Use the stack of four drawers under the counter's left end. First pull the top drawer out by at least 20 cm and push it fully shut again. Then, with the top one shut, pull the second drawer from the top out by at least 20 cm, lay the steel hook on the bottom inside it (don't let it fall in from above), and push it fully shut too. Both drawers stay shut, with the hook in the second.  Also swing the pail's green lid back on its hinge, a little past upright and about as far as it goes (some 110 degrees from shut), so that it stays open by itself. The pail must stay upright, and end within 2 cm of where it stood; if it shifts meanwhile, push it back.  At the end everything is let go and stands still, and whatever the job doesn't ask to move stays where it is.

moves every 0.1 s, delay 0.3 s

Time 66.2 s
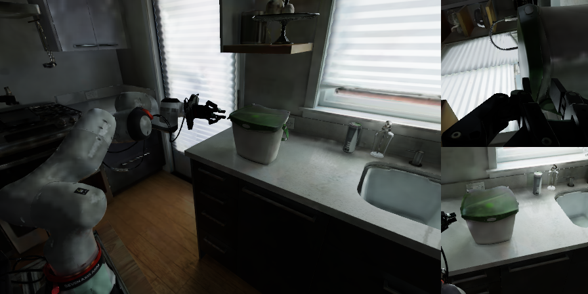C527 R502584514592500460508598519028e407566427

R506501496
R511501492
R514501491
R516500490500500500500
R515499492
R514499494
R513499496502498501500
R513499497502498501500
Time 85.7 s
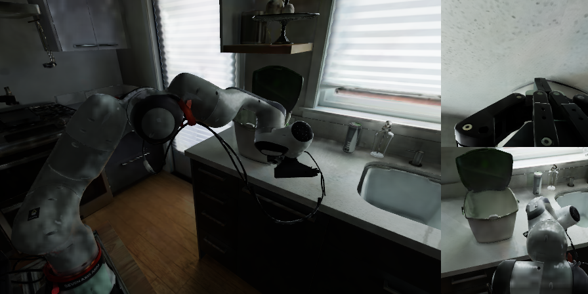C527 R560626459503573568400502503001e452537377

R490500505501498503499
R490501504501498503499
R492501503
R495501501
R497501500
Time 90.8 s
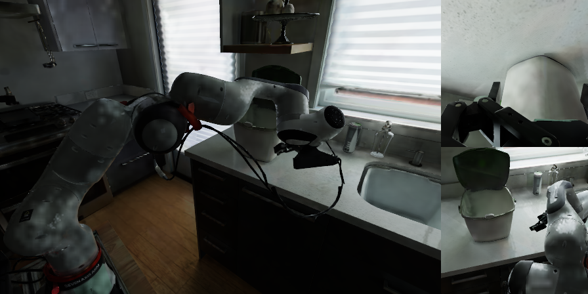C527 R565607449491569571401500488089e457540370

hold
hold
hold
hold
hold
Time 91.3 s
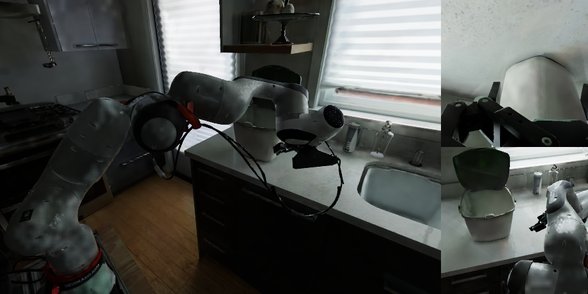C527 R564607449491570571401499488089e457539370

hold
hold
hold
hold
hold
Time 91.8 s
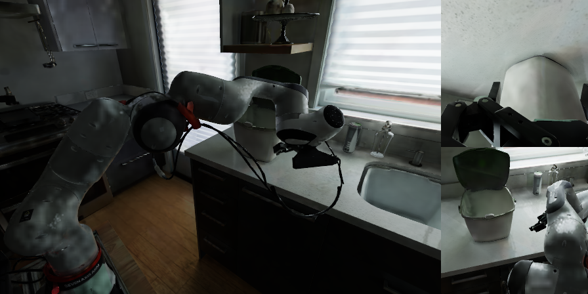C527 R564607449491570571401500488089e457539370

hold
hold
hold
hold
hold
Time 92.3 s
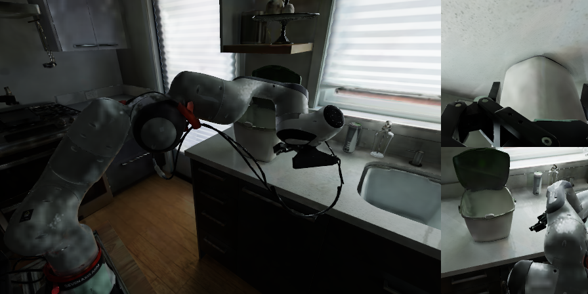C527 R564607449491570571401500488089e457539370

done
